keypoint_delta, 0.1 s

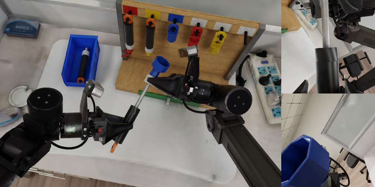R 25 513 263, -97 -21 14, -12 87 48, 26. L -37 559 172, 95 29 14, 32 -76 -56, 45. Camera 817, 0 91 41, 100 0 0

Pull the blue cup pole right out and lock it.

R500491496493551528504507500 L507490489496531518473524526
